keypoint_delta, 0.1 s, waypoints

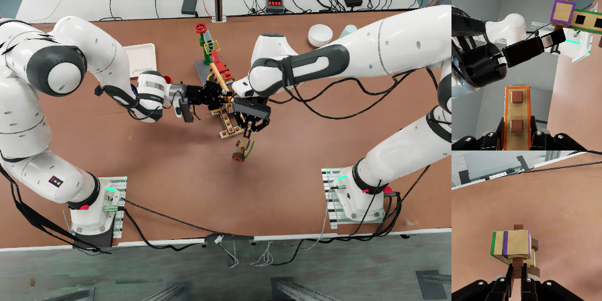R 73 838 421, -16 87 -46, -94 0 33, 13. L 8 803 560, 99 -9 -14, 6 98 -19, 32. Camera 1030, -1 92 39, 100 1 0

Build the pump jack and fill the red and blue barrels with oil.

R499501500488499504512499496 L499499499498469505502531492
